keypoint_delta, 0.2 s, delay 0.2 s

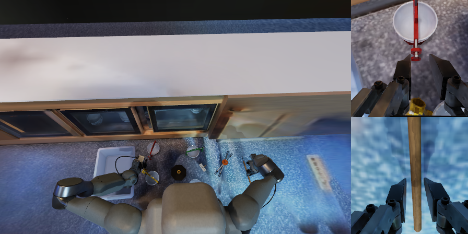R 640 1494 275, 2 98 -17, 99 0 11, 22. L -230 1324 370, 18 77 62, 96 0 -29, 22. Camera 1508, 1 87 50, 100 -1 0

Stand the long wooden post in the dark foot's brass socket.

R501500500522500502478501497 L500500500504500499495500502
